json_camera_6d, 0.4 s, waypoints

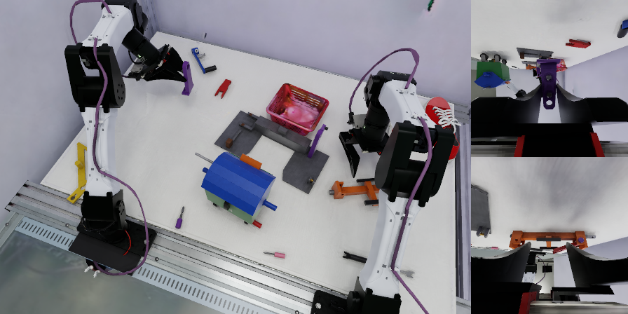R 362 36 866, 3 73 69, 100 -8 5, 81. L -154 -239 929, 61 53 58, 23 -83 51, 31. Camera 800, 1 -53 -85
{"right": {"position": [0.362, 0.036, 0.866], "rotation": [-0.093, -0.683, 0.724, 0.995, -0.082, 0.050], "gripper": 0.081}, "left": {"position": [-0.154, -0.239, 0.929], "rotation": [-0.754, 0.177, 0.633, 0.233, -0.829, 0.509], "gripper": 0.031}}

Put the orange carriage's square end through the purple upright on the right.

{"right": {"position": [0.363, 0.052, 0.875], "rotation": [-0.072, -0.672, 0.737, 0.997, -0.062, 0.041], "gripper": 0.080}, "left": {"position": [-0.153, -0.241, 0.926], "rotation": [-0.752, 0.173, 0.636, 0.236, -0.830, 0.505], "gripper": 0.000}}
